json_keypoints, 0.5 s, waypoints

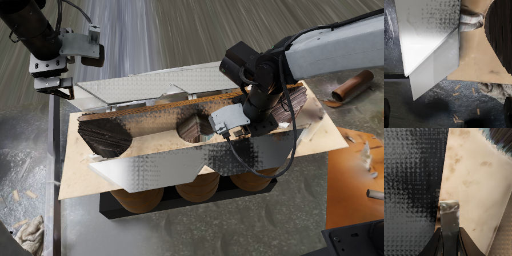R 293 -120 25, 12 3 -99, 97 19 13, 14. L 422 274 155, 18 0 -98, -98 -3 -18, 98. Camera -16 59 532, 55 -7 -83, -16 -99 -2
{"right": {"points": [278.6, -123.6, 144.5, 276.8, -122.8, 23.3, 309.8, -116.4, 27.6]}, "left": {"points": [400.9, 274.8, 273.3, 364.2, 272.8, 144.7, 480.1, 276.1, 165.6]}}

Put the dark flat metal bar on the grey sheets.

{"right": {"points": [265.5, -133.3, 176.6, 275.0, -126.9, 56.2, 304.0, -121.4, 62.6]}, "left": {"points": [400.2, 274.9, 273.2, 364.1, 272.5, 144.4, 480.2, 276.4, 166.0]}}
